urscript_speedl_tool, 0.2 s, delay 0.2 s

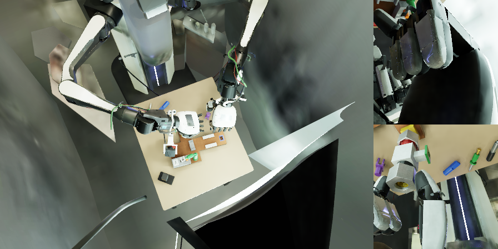R -8 1311 377, -2 80 60, -100 -1 -2, 36, tips 43 104 67, 46 42 73, 22 75 5, 35 74 -9, 46 75 -28. L 102 1325 423, -78 62 10, 8 26 -96, 34, tips 38 -104 73, 39 -44 75, 22 -73 14, 36 -74 -2, 51 -73 -16. Camera 1452, 0 96 28, 100 0 0

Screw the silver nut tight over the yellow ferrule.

speedl(in_tool([0.002, -0.002, -0.005, 0.43, -0.01, 0.62]), a=5) # right
rq_move(198) # right
set_thumb([0.000, 0.000, 0.000]) # right
set_index([0.000, 0.000, 0.000]) # right
set_middle([0.000, 0.000, 0.000]) # right
set_ring([0.000, 0.000, 0.000]) # right
set_little([0.000, 0.000, 0.000]) # right
speedl(in_tool([0.000, 0.000, 0.000, 0.00, 0.00, 0.00]), a=5) # left
rq_move(148) # left
set_thumb([0.000, 0.000, 0.000]) # left
set_index([0.000, 0.000, 0.000]) # left
set_middle([0.000, 0.000, 0.000]) # left
set_ring([0.000, 0.000, 0.000]) # left
set_little([0.000, 0.000, 0.000]) # left
